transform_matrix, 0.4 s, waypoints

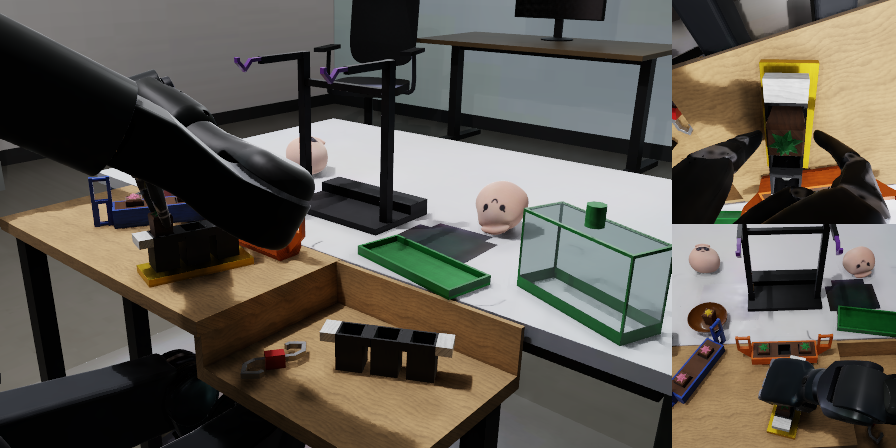R 334 23 88, 16 -10 -98, 26 96 -6, 40, tips -4 91 169, -5 149 186, -15 93 120, -33 96 122, -55 97 119. L 535 342 82, 58 14 -81, 24 -97 1, 35, tips -1 109 159, -1 166 168, 8 104 106, 27 105 107, 46 109 110. Camera -155 -801 418, 67 66 -34, 70 -72 -1
right matrix: -0.950 0.265 0.164 0.334 0.251 0.963 -0.102 0.023 -0.185 -0.055 -0.981 0.088; gripper: 0.040; thumb: -0.004 0.091 0.169; index: -0.005 0.149 0.186; middle: -0.015 0.093 0.120; ring: -0.033 0.096 0.122; little: -0.055 0.097 0.119
left matrix: 0.782 0.240 0.576 0.535 0.196 -0.971 0.138 0.342 0.592 0.005 -0.806 0.082; gripper: 0.035; thumb: -0.001 0.109 0.159; index: -0.001 0.166 0.168; middle: 0.008 0.104 0.106; ring: 0.027 0.105 0.107; little: 0.046 0.109 0.110

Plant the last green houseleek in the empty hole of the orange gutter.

right matrix: -0.950 0.265 0.163 0.334 0.250 0.963 -0.102 0.023 -0.184 -0.056 -0.981 0.088; gripper: 0.020; thumb: -0.004 0.093 0.169; index: -0.004 0.139 0.184
left matrix: 0.782 0.240 0.575 0.535 0.197 -0.971 0.138 0.342 0.591 0.005 -0.806 0.082; gripper: 0.034
